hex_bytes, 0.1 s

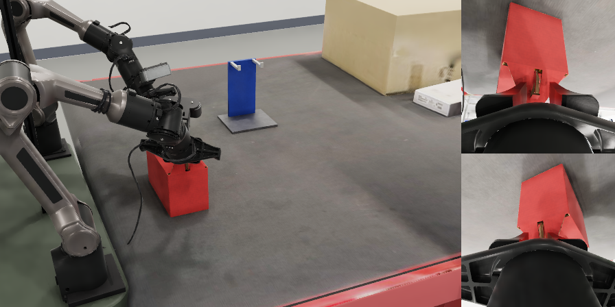R -95 542 1007, 8 75 66, -99 1 12, 26. L -172 545 1186, 48 71 -51, 73 -1 68, 27. Camera 692, 0 47 88, 100 0 0

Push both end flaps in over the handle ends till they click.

800800800800800800B1C8088058017F581180FADB
